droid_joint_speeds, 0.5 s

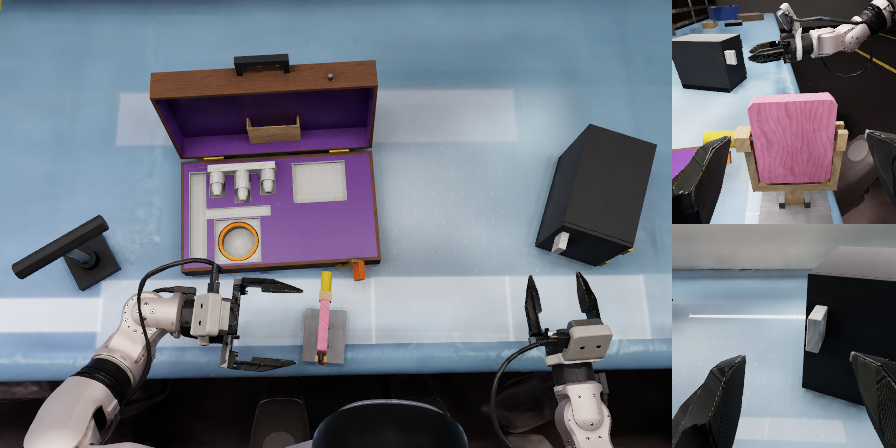R joints 27 -48 8 -10 44 -28 -2, 249 -261 97, 100 6 -8, 6 -100 0, 59. L joints -29 75 -61 3 -67 -38 -68, 188 91 130, -7 -99 -12, -100 7 1, 83. Camera 98 33 940, 27 0 -96, 0 -100 0

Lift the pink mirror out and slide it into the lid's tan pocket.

[0.00, 0.00, 0.00, 0.00, 0.00, 0.00, 0.00, 0.28, -0.01, -0.06, -0.02, -0.08, 0.08, 0.03, 0.15, 0.00]
